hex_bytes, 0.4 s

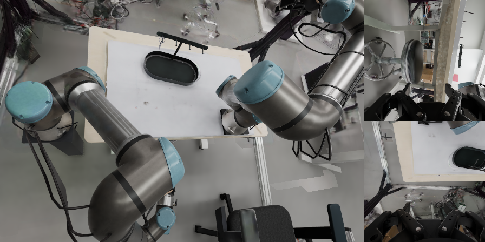R 623 437 694, -8 90 43, -99 -3 -11, 88. L 282 942 105, 18 17 97, -2 -98 18, 88. Camera 846, 32 89 31, 94 -34 0

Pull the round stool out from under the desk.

80080080080080080000096A5059F86CF7FD864000
